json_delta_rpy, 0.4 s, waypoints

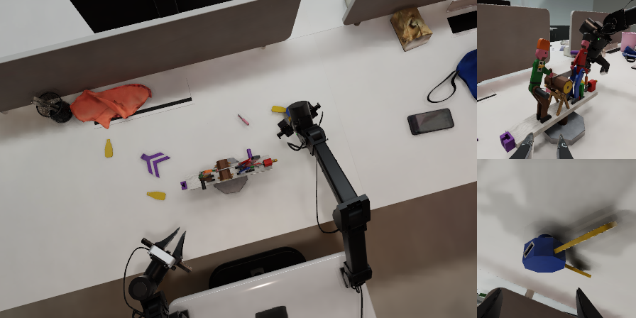R 585 -257 75, 53 -9 -84, -32 90 -30, 58. L 285 204 209, 69 -72 -3, -72 -69 1, 19. Camera 277 27 1353, 16 -4 -99, -26 -97 0

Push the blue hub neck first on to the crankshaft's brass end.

{"right": {"position": {"x": -1.6, "y": -1.8, "z": -4.3}, "rotation": {"roll": -0.5, "pitch": 0.7, "yaw": -0.7}, "grip": 0.67}, "left": {"position": {"x": -0.1, "y": 0.0, "z": -0.1}, "grip": 0.22}}
